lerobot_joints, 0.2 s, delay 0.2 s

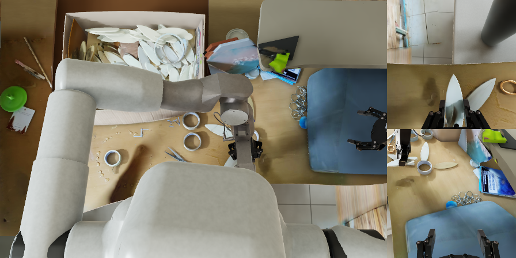R joints 51 112 -84 -101 44 -26 51, 284 -408 152, 36 61 -71, 93 -33 18, 69. L joints -83 -1 111 -85 -11 -9 -59, 219 -140 47, -32 -19 -93, -6 98 -18, 28. Camera 52 6 1021, 25 0 -97, 1 -100 0
{"right_j1.pos": 51.4, "right_j2.pos": 111.7, "right_j3.pos": -84.4, "right_j4.pos": -101.1, "right_j5.pos": 44.3, "right_j6.pos": -25.7, "right_j7.pos": 50.9, "right_grip.pos": 98, "left_j1.pos": -82.7, "left_j2.pos": -0.9, "left_j3.pos": 110.5, "left_j4.pos": -84.7, "left_j5.pos": -10.6, "left_j6.pos": -9.2, "left_j7.pos": -59.3, "left_grip.pos": 41}

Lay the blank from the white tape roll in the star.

{"right_j1.pos": 51.4, "right_j2.pos": 111.7, "right_j3.pos": -84.4, "right_j4.pos": -101.1, "right_j5.pos": 44.3, "right_j6.pos": -25.7, "right_j7.pos": 50.9, "right_grip.pos": 100, "left_j1.pos": -79.6, "left_j2.pos": -1.4, "left_j3.pos": 107.6, "left_j4.pos": -84.8, "left_j5.pos": -13.4, "left_j6.pos": 2.9, "left_j7.pos": -58.1, "left_grip.pos": 0}
